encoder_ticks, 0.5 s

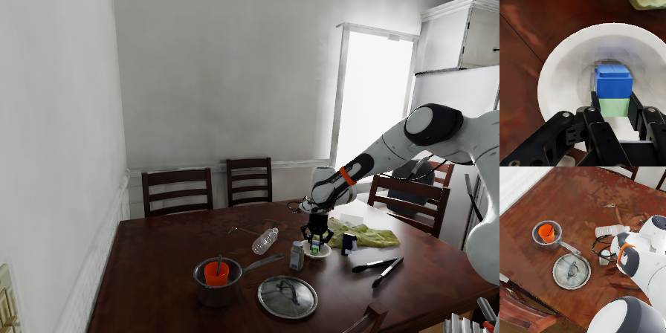R joints -62 48 30 -99 -28 138 -128, 539 -377 37, 1 1 -100, -94 -34 -1, 31. Camera 182 574 601, 59 -78 -22, -79 -61 3
1342,2594,2386,920,1728,3623,587,31

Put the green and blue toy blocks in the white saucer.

1347,2602,2382,921,1709,3631,608,45
